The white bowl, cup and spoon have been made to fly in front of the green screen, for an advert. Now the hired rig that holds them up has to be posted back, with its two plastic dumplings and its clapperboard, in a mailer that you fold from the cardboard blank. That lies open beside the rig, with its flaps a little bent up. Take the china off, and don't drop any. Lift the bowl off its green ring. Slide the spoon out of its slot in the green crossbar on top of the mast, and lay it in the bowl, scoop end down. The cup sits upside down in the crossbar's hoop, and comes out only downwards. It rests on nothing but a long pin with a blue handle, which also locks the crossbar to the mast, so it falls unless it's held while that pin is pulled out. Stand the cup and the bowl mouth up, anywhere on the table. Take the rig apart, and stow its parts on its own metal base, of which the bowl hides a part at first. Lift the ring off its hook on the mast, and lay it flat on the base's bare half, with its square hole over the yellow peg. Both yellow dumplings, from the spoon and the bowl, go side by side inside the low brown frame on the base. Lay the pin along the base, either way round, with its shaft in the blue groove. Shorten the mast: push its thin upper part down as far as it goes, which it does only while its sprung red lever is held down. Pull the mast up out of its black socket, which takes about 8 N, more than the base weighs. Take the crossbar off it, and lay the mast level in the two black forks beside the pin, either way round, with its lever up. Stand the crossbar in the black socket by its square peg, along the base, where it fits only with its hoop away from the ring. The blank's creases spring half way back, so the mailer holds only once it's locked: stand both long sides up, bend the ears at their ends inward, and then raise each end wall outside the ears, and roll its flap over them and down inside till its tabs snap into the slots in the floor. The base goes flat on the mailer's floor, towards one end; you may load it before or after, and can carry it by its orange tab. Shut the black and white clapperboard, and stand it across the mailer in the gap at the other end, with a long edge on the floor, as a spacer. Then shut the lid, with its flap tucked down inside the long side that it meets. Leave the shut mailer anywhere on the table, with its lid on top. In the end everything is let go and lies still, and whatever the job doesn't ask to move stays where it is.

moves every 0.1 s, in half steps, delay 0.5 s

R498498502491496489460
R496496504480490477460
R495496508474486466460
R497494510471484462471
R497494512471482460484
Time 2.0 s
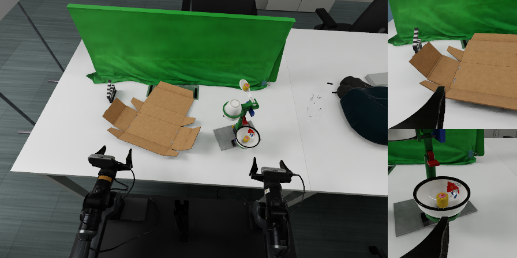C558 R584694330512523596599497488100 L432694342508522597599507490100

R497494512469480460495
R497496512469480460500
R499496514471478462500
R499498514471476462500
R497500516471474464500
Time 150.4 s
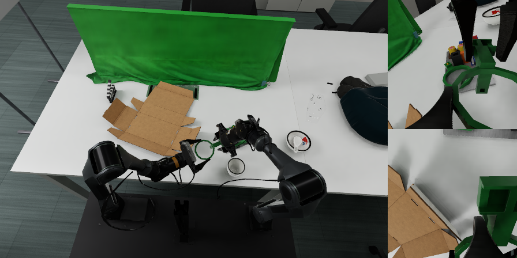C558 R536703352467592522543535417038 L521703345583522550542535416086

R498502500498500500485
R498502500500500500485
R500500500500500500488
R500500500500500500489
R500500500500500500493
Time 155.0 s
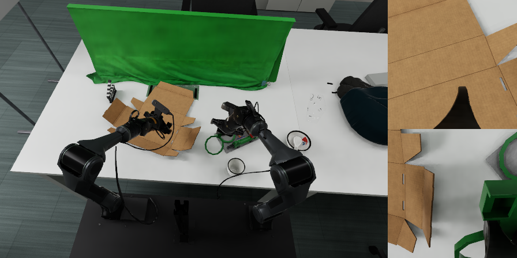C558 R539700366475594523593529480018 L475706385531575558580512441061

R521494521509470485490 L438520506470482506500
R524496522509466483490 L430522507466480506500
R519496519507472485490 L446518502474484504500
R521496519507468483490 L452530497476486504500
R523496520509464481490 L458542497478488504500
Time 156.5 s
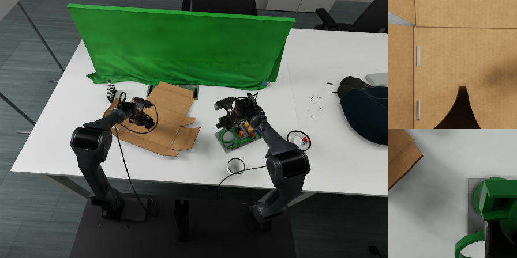C558 R547700374487596524587500549018 L449723391511595530593501463061

R533500516506454477490
R533500516504454478490
R533502516504454478490
R531502514504454476490
R533502512504454476490
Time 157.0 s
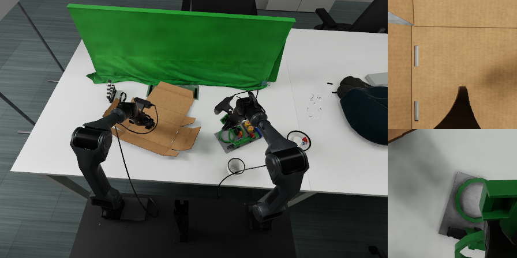C558 R551701377492597525566487574018 L449724391512595530593500463061

R533504510504454478490
R533506510502454478490
R532508506500454478490
R532510504500454478490
R534512502500454478490
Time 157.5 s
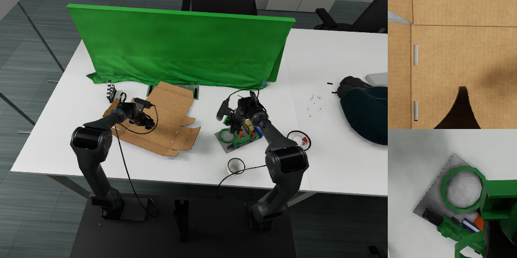C558 R556702378498597525537477590018 L449724391512595529593500463061

R534514502500454478490
R534512502498454478490
R532510500498456478490
R530512502496458478490
R526516502494460478490
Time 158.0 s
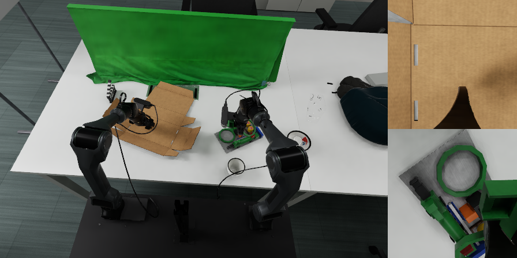C558 R561704378502597526503474597018 L449724391512595529593500463061

R521522509491466481490
R515528513489472483490
R511520513491484489490
R507512516493492492490
R503514514491496493490
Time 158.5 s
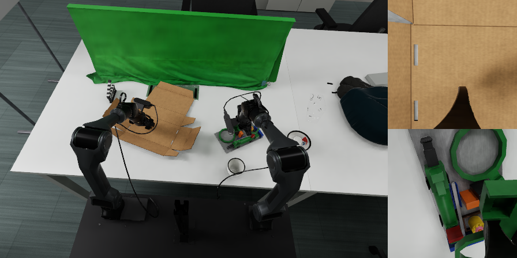C558 R565706378507597525470478593018 L449724391512595529593500463061

R501518514489498493490
R499522512490498495490
R499526512490498495490
R497530514490498495490
R497532512490498495490
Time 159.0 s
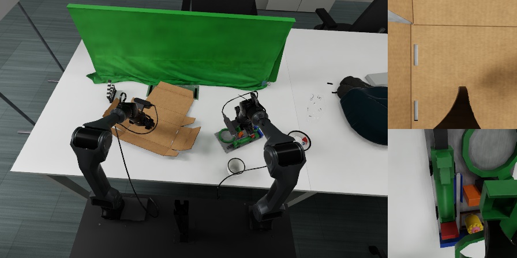C558 R567710380511597521459485590018 L449724391512595529593500463061

R498530506492500497490
R500530500492500499490
R500530500492500499490
R500530500494500498490
R500530498494500498490
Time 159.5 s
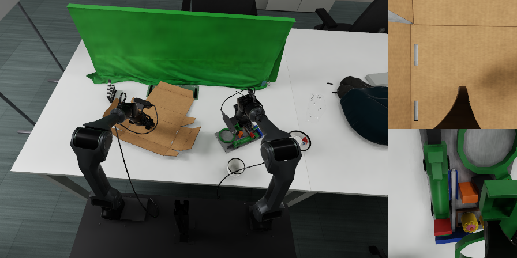C558 R566710383514597518458490590018 L449724391512595529593500463061

R500530498494500500490
R500530498494500500490
R500530498494500500490
R500512498494500498490
R500496498494500498490
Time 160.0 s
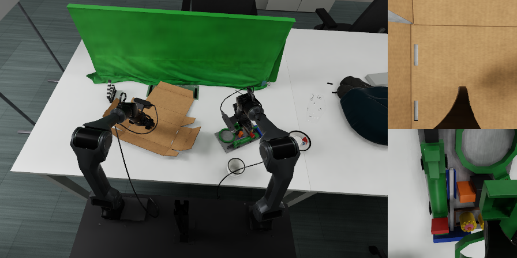C558 R566710383515597517458491590018 L449724391512595529593500463061

R504500500496500498490
R508504503502500498490
R512506505506500498490
R515510507508500497490
R514510505
R512510503
R510516499498502498490
R508522499494502498490
R508526497492502497490
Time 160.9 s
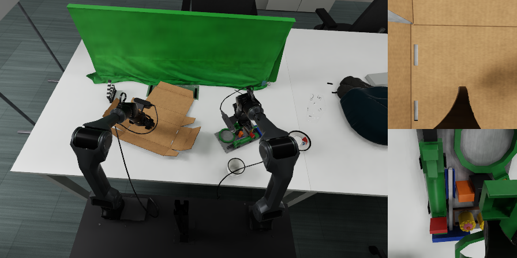C558 R567710384515597519457490590018 L449724391512595529593500463061

R508532499492502497490
R508538497490502495490
R506542496488504495490
R506542494488504497490
R504518496494502498490
R504504500
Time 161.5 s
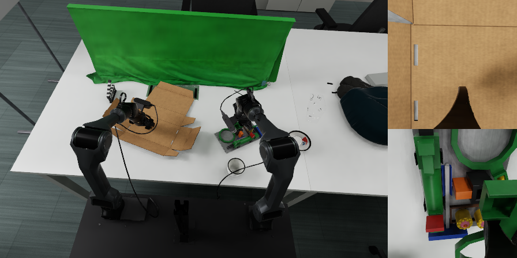C558 R567710385516596521456488589018 L449724391512595529593500463061

R502500498
hold
R502500498497502492490
R500500498499502486490
R500498498501502480490
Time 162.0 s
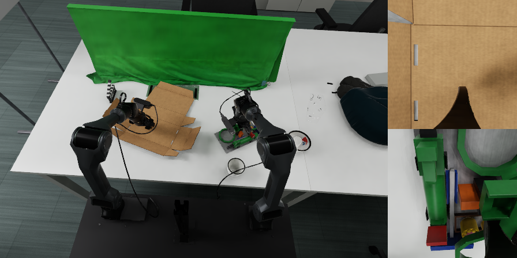C558 R568716384518597516457494590018 L449724391512595529593500463061

R500494500502502478490
R502494500503502484490
R504494502501502490490
R504494502
R506496500
R504494502
R504494502
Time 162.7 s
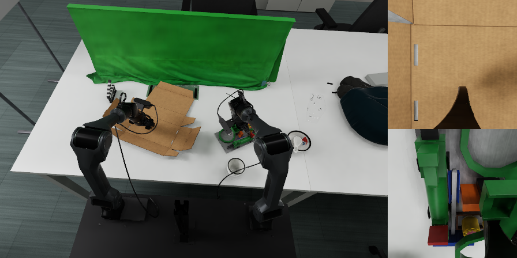C558 R567716384528595516456498590018 L449724391512595529593500463061

R502494502
R502496502
hold
hold
hold
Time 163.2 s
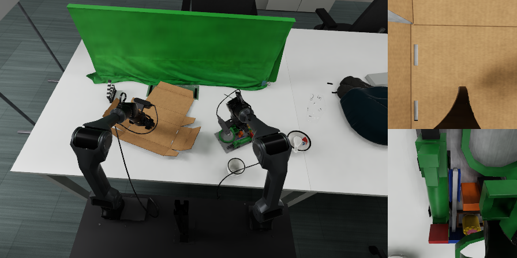C558 R567716384530594516457499590018 L449724391512595529593500463061

hold
R500506500
R500512500
R500518500
R500522500
R498520500
R500524498
R502526498
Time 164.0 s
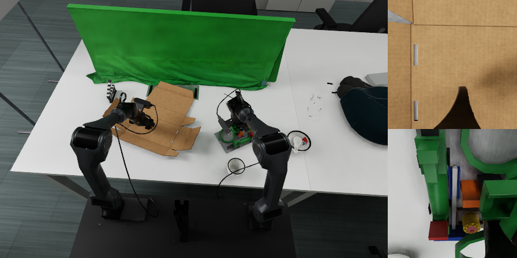C558 R567716384530594516457499590018 L449724391512595529593500463061

R502530498
R502528500
R502518500
R502508500
R502510500
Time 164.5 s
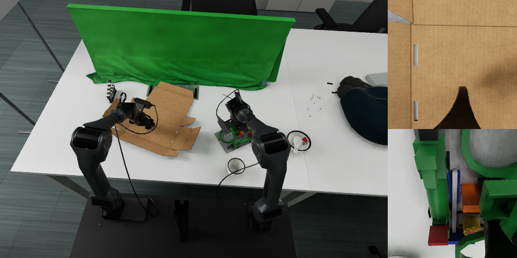C558 R567717384531594515457499590018 L449724391512595529593500463061

R502510500
R502508500
R502508500
R502508500
R502506500500500502515
R502504500500500502515
R502502498500500502511
R502498498
R491470493510500505500
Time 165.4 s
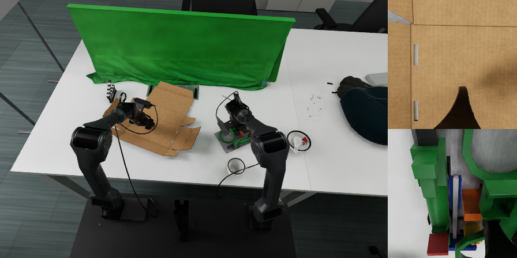C558 R567720384531594515457500590018 L449724391512595529593500463061

R483442489521500511500
R477434494529508516500
R472436502533516520500
R472456506532524522500
R472468508530530522500
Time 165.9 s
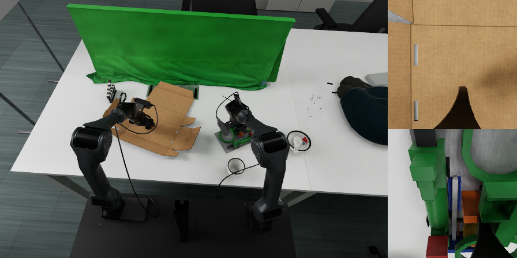C558 R567720384530594516457499590032 L449724391512595529593500463061

R475474512528534524500
R477476514528536526500
R477476514526536528540
R475476514526536528540
R473476514526536528540
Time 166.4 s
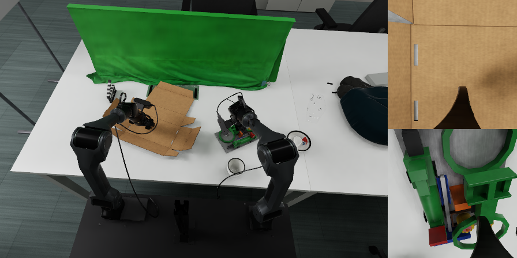C558 R564711384523592531469476592032 L449724391512595529593500463061

R473478514524536530530
R473476514524536530518
R473476514522534533506
R473476514522534535500
R473476514522534535500
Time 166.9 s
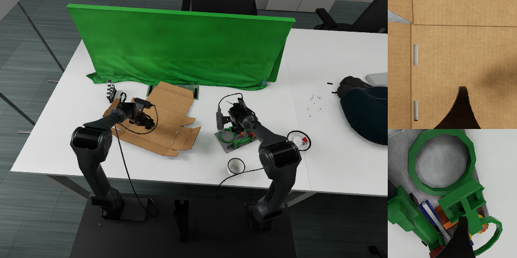C558 R560709387517590541499459591079 L449724391512595529593500463061

R471476514521534537500
R469476514521532537500
R469476514519532537500
R469476514519532539500
R469476514517532539500
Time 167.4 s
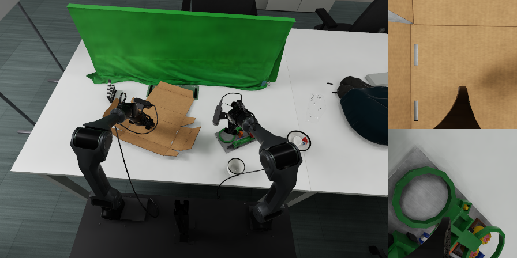C558 R556708389511586549531450581096 L449724391512595529593500463061

R467476514517530539500
R467476512515530541500
R467476512515530541500
R467476512513530541500
R465476512513528543500
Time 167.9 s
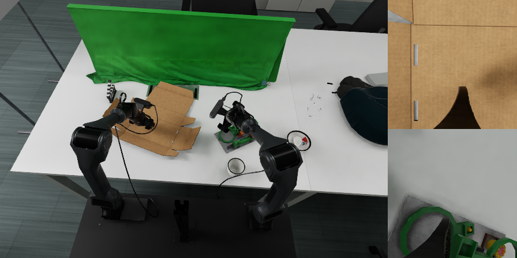C558 R551707392503582557560453565096 L449724391512595529593500463061

R465478512511528543500
R465480510511526543500
R463482511509526543500
R463484511507526544500
R463484511505526544500
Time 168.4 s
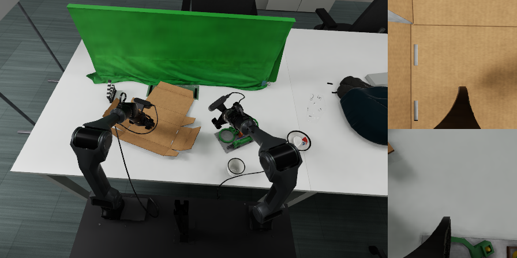C558 R546705395496578563583468545096 L449724391512595529593500463061

R463488511503524546500
R463492511503524546500
R463494509501524546500
R461496509499524546500
R461494509499522546500
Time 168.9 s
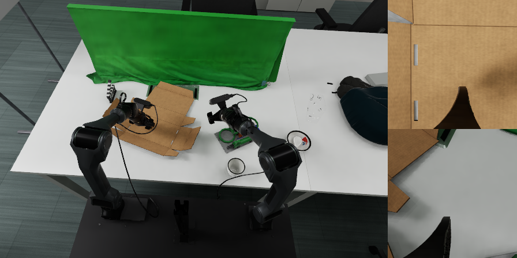C558 R540703397487572569596492526096 L449724391512595529593500463061

R461494509497520546500
R460494507497520546500
R460496507495518544500
R460496507495520548500
R460496507493520549500
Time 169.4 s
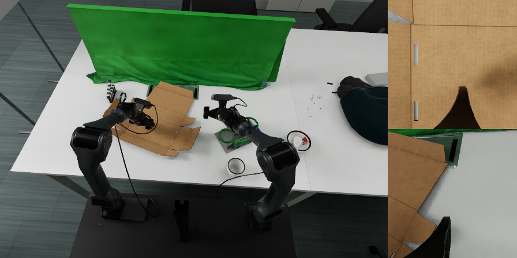C558 R534703399479566572597522508096 L449724391512595529593500463061

R460496507493520549500
R458496505491520547500
R458496505491518547500
R458496507489518549500
R460494507489516549500
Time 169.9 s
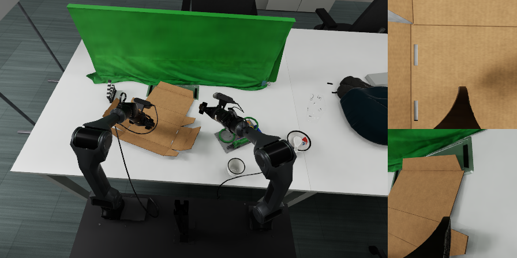C558 R528703401470561573586551493096 L449724391512595529593500463060

R460498507489514547500
R458498507489512545500
R460508507491510539500
R463514509492508535500
R470524508498506522500
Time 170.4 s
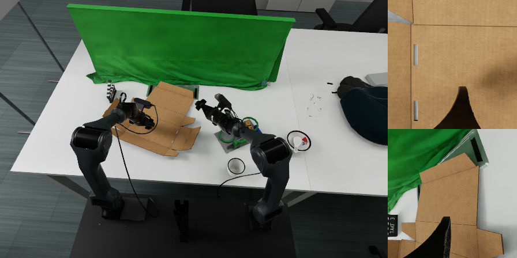C558 R521705402462556574563574476096 L449724391512595529593500463060

R478530508499504514500
R484530507502502506500
R488528505
R490522503
R492516503
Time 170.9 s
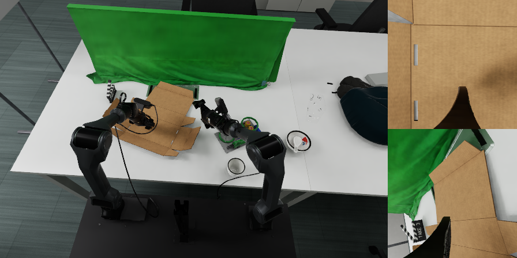C558 R515710403455552573541584466096 L449724391512595529593500463060

R492512501
R492510501
R492512501
R492512503
R492508501
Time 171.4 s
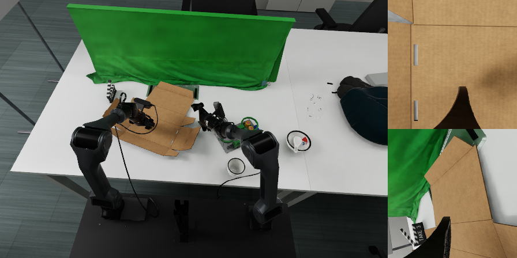C558 R514716403455551573539585465096 L449724391512595529593500463060

R494500500
R494496500
R494494500
R494494500
R494494500
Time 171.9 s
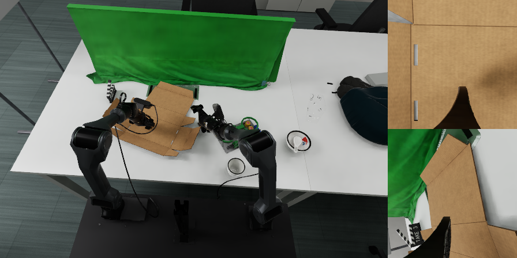C558 R513720404455551573539585465096 L449724391512595529593500463060

R496494500
R498496500
R498496502
hold
hold
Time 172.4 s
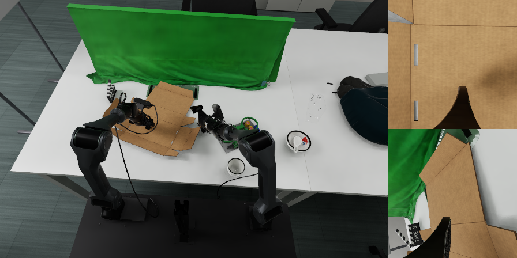C558 R513720403455551573539585465096 L449724391512595529593500463060

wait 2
L502512500
L502524500
L504534500
L504538502
R486498507 L504536494496502500500
R471498512 L501532486494502500500
R461502515 L501530480490502503500
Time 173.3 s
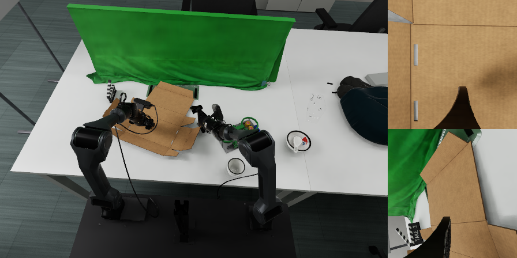C558 R512720403455550574539585466096 L449726390512595529593500464060

R459508513 L498534474488502503500
R461510513 L498534476488502503500
R461510513 L498532476488502503500
R461508515 L498532476488502503500
R461508515 L498532476488502503500
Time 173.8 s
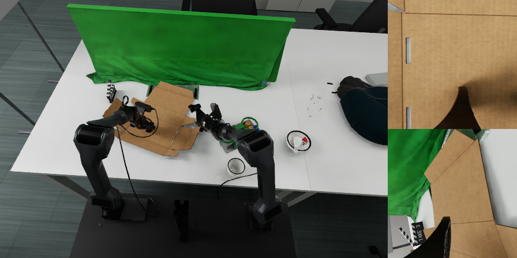C558 R508718405454548574538587467096 L449731390512595528593499464060

R459510513 L498532476488502503500
R453508511 L498532476488502503500
R449508510 L498532476488502503500
R453506511 L498532476488502503500
R455506511 L498532476488502503500
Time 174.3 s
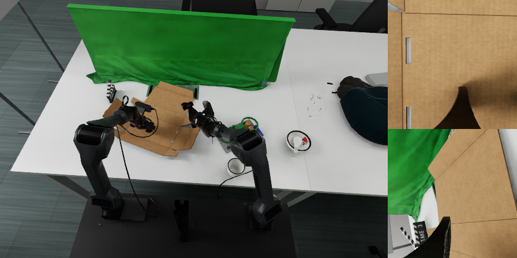C558 R500719409455549574539586467096 L449731390511595528593499464060

R447504510 L500532476488502503500
R454502501 L502532474488504503500
R461500491 L502532474488504503500
R464494478504486494500 L504532474488504503500
R462488469509474485500 L504532472488504503500
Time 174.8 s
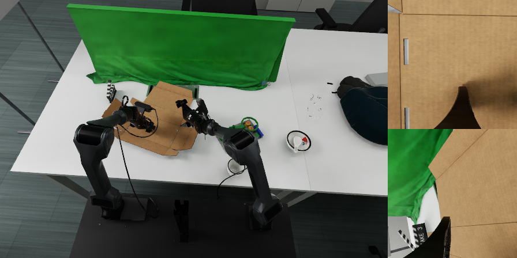C558 R493720413456550575539585466097 L448731390511595528593499464060

R457486463514464477500 L504532472488504503500
R459482457514460475500 L504532472488504503500
R465480456516460475500 L504532472488504503500
R471478456518460475500 L504532474488504503500
R475480460520462477480 L504532472488504503500
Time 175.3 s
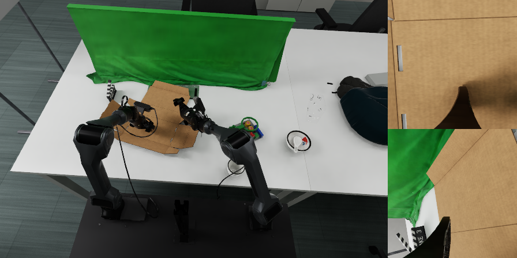C558 R490720415455550574545584470097 L448731390511595529594500465060

R479480461521462479480 L504532472488504503500
R477476463523462480489 L504532472488504503500
R473468464525460482500 L504532474488504503500
R476470466527458482500 L504532472488504503500
R476472466527456482500 L504532472488504503500
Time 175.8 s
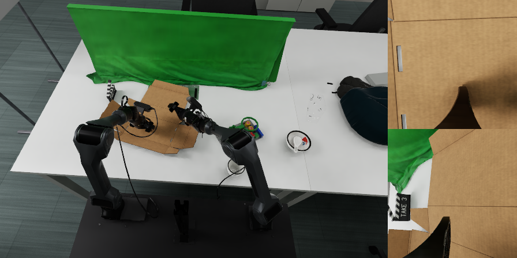C558 R487721409447553567567574494088 L448731390511595529594500465060

R477474463527456484500 L504532472488504503500
R477474463527456484500 L504532474488504503500
R477474461529456484479 L504532472488504503500
R477476461529454484480 L504532472488504503500
R473474460531452484490 L504532472488504503500
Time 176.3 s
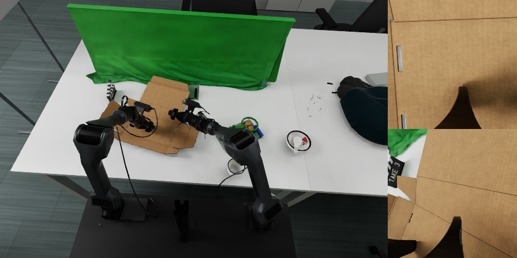C558 R487721405442554560577560521077 L448731390511595529594500465060

R467474454531448486500 L504532472488504503500
R467474454531448486500 L504532472488504503500
R467476454531448486500 L504532472488504503500
R467478454531448486500 L504532472488504503500
R467480454531446488500 L504532472488504503500
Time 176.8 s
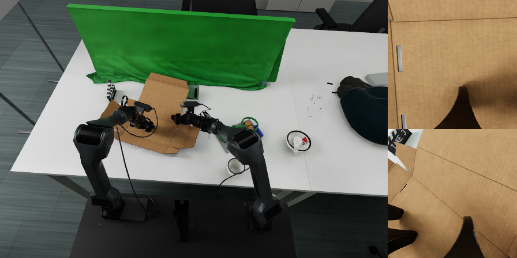C558 R489722402437555554577543547058 L448731390511595529594500465060

R469480454531446488479 L504532474488504503500
R469482456531446488479 L504532472488504503500
R469484456531446490477 L506532472488504503500
R467488456529444490486 L506532472488504503500
R463488458520456495493 L504532472488504503500
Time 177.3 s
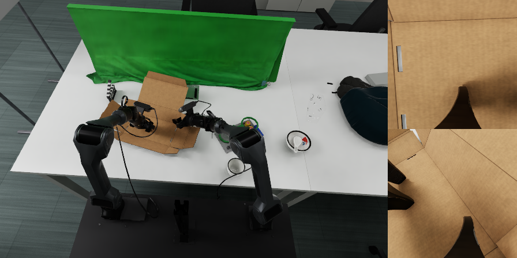C558 R490722399431556547566521572058 L448731390511595529594500465060

R459488461510468499500 L506532474488504503500
R459490465504478504500 L506532474488504503500
R460490467502482506500 L506532472488504503500
R462490467500484506500 L506532472488504503500
R462490469498484506500 L506532474488504503500
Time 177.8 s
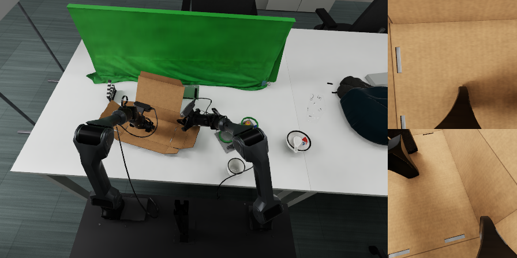C558 R492721398427556539547499588026 L448731390511595529594500465060

R462490469498486506500 L506532474488504503500
R462490469498486506500 L506532472488506503500
R472492474498488506500 L506532472488506503500
R483494481498490506500 L506532472488504503500
R495496490498494506500 L506532472488504503500
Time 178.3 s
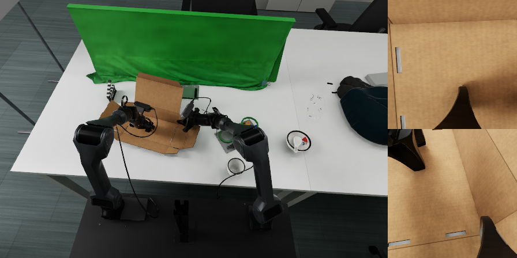C558 R491721397426556538544497590026 L448731390511595529594500465060

R506498498 L506532472488504503500
R502490498500496504500 L506532474488504503500
R498482498500494504500 L506532472488504503500
R492472499500494504500 L506532472488504503500
R486462499500492504500 L506532472488504503500
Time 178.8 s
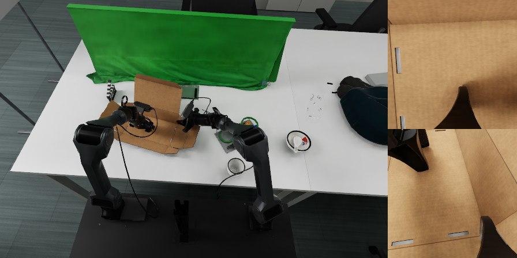C558 R491721397425555536542497591025 L448731390511595529594500465060

R480464497500492504500 L506532472488504503500
R476468498502492506500 L506532472486504503500
R478476498502492506500 L506532472488504503500
R480488497500494504500 L506532472488504503500
R478494498 L506532472486506503500
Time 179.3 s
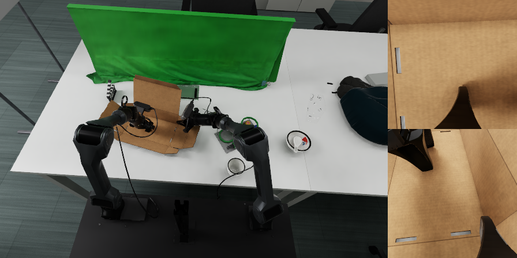C558 R491720396423555533539498592025 L448731390511595529594500465060

R478498496500496502500 L506532472486506503500
R484498497 L506532472488504503500
R490498499 L506532472486504503500
R496500500 L506532472486504503500
L506532472486504503500
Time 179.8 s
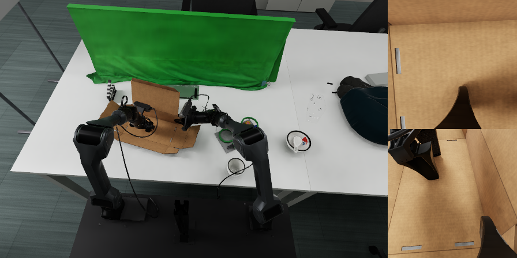C558 R487717396421553530534498594025 L448731390511595529594500465060

L506532472488504503500
L506532472488506503500
L506532472486506503500
L506532472486504503500
L506532472488504503500
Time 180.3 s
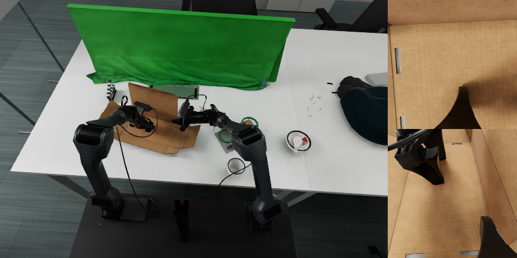C558 R485717395420552529533498594025 L448731390511595529594500465060

R502502506498498500500 L501522480492500501500
R503502512498496500500 L497512490496496500500
R507504516498494500500 L492502497498492500500
R511506519496494500500 L488492505502488500500
R513506515498498498475 L483472485502494502540
R517506515498502498475 L476450466502500504540
R519506513500504498490 L480454469502504504525
R519508513 L476462476503516510506
R519508513 L472470478503528514500
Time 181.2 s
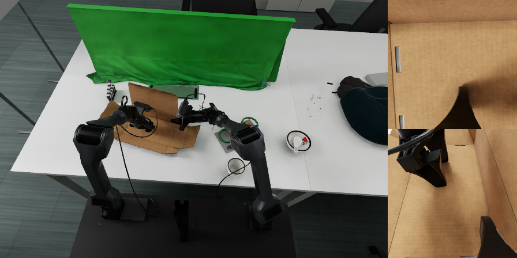C558 R483717396418552524528499596025 L448731390511595529595499468060

R522508502 L465474480505538520500
R525508490 L463476483506544522500
R527508478 L461480487506548522500
R524508472 L461482489506548522500
R522508470 L461482491506548524500
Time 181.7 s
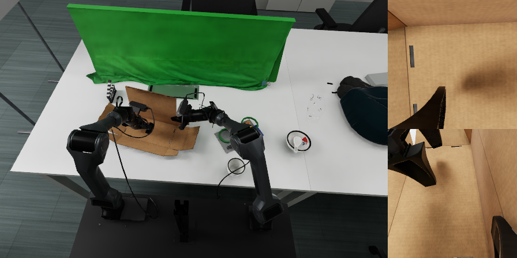C558 R483717396417551523527501596003 L444725386509595530593502464099

R522508470 L463482491506548524500
R517508479 L463482491506548524500
R511508489 L461482489506550524500
R508508497 L461482489504550524500
R508508497 L461482489504550524500
